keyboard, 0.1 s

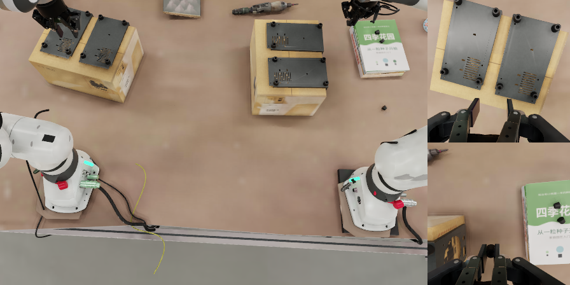R 505 1007 810, -2 100 1, 100 2 0, 16. L -452 911 681, 0 100 0, 100 0 -3, 44. Camera 1205, 1 94 33, 100 -1 0

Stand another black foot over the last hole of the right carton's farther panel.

R> a10 r5 s7 x15 L> x1
